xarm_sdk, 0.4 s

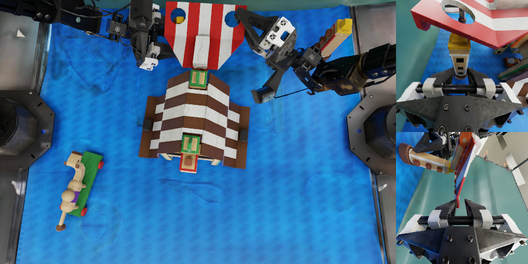R 206 -80 182, 56 81 17, -34 4 94, 19. L 218 62 47, 1 -86 -51, -100 -1 -1, 31. Camera -138 9 678, 20 0 -98, 1 -100 0
right.set_servo_cartesian([205.6, -80.3, 182.2, 79.5, 17.4, 141.9])
right.set_gripper_position(261)
left.set_servo_cartesian([218.0, 61.9, 47.4, -179.3, -59.6, -89.8])
left.set_gripper_position(422)

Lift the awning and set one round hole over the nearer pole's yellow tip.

right.set_gripper_position(260)
left.set_servo_cartesian([217.5, 62.8, 40.3, -179.3, -60.0, -89.9])
left.set_gripper_position(0)
